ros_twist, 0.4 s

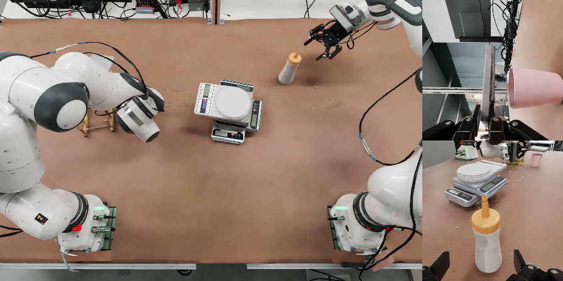R 660 -397 152, -37 76 -53, 90 44 0, 84. L 541 488 129, 76 65 0, 0 0 -100, 14. Camera -90 33 1036, 36 0 -93, 0 -100 0

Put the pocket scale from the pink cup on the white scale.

right_twist: {linear: {x: 0.000, y: 0.000, z: 0.000}, angular: {x: 0.00, y: 0.00, z: 0.00}}
right_gripper: {position: 0.084}
left_twist: {linear: {x: -0.005, y: -0.009, z: 0.057}, angular: {x: 0.10, y: 0.11, z: -0.02}}
left_gripper: {position: 0.000}
